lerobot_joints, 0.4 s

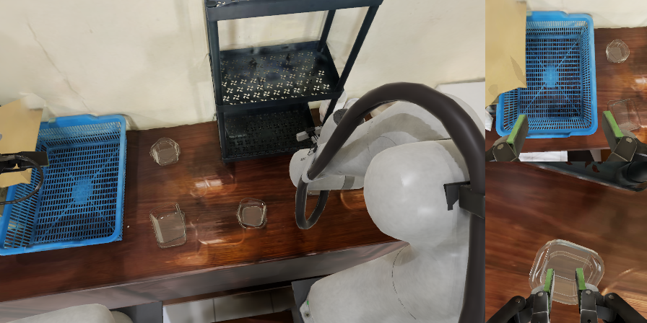R joints 6 -1 -12 -163 1 163 -20, 360 -342 53, 1 0 -100, 27 -96 0, 30. L joints 5 -62 7 -162 1 127 10, 348 360 384, 46 -1 -89, 1 -100 2, 91. Camera -15 -50 978, 45 -7 -89, -14 -99 0
{"right_j1.pos": 6.1, "right_j2.pos": -0.9, "right_j3.pos": -11.7, "right_j4.pos": -163.4, "right_j5.pos": 0.6, "right_j6.pos": 163.4, "right_j7.pos": -19.8, "right_grip.pos": 33, "left_j1.pos": 5.1, "left_j2.pos": -61.7, "left_j3.pos": 6.8, "left_j4.pos": -161.6, "left_j5.pos": 0.9, "left_j6.pos": 127.2, "left_j7.pos": 10.3, "left_grip.pos": 100}

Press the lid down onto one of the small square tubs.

{"right_j1.pos": 6.3, "right_j2.pos": -0.1, "right_j3.pos": -11.7, "right_j4.pos": -163.2, "right_j5.pos": 1.3, "right_j6.pos": 164.1, "right_j7.pos": -20.4, "right_grip.pos": 33, "left_j1.pos": 5.1, "left_j2.pos": -61.7, "left_j3.pos": 6.8, "left_j4.pos": -161.6, "left_j5.pos": 0.9, "left_j6.pos": 127.2, "left_j7.pos": 10.3, "left_grip.pos": 100}
